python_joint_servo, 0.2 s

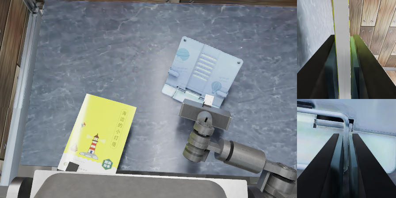R joints 117 -95 17 88 -7 -102 -95, 365 -197 25, 48 -19 -86, -27 -96 6, 4. L joints -17 -95 127 -104 8 -50 -59, 126 215 122, 96 -28 -1, 1 0 100, 7. Camera 62 -11 957, 33 2 -94, 5 -100 0
right.servo_j([2.041, -1.660, 0.293, 1.531, -0.118, -1.786, -1.661])
right.gripper.move(0.004)
left.servo_j([-0.301, -1.650, 2.210, -1.814, 0.148, -0.870, -1.035])
left.gripper.move(0.007)

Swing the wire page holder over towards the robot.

right.servo_j([1.984, -1.645, 0.170, 1.507, -0.294, -1.771, -1.562])
right.gripper.move(0.000)
left.gripper.move(0.000)
